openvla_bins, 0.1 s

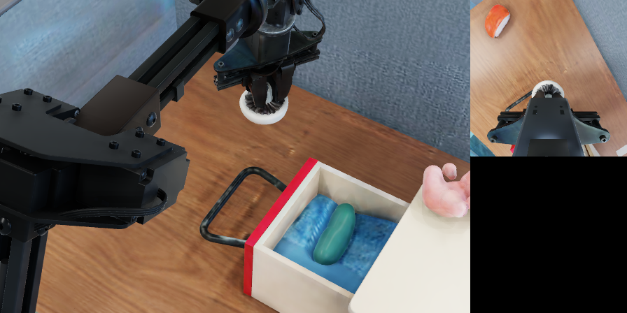R 29 -62 661, -2 54 84, 92 -32 23, 12. Camera 594, 0 -64 -76

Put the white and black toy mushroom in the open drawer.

133 135 120 126 122 120 0
